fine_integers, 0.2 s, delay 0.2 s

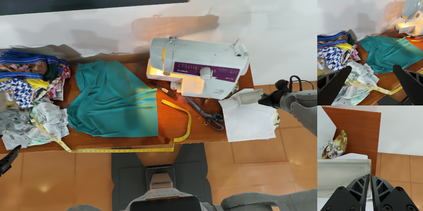R 390 -491 91, 42 4 -91, 8 -100 0, 4. L 259 502 266, 70 -42 -58, -51 -86 1, 82. Camera 176 0 929, 24 -2 -97, -9 -100 0
39004,-49101,9145,-30461,-1238,-6790,433,25923,50186,26600,24977,-6733,12834,8220

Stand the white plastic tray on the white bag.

38860,-49162,9652,-30468,-1213,-6760,0,25923,50186,26600,24977,-6733,12834,8220
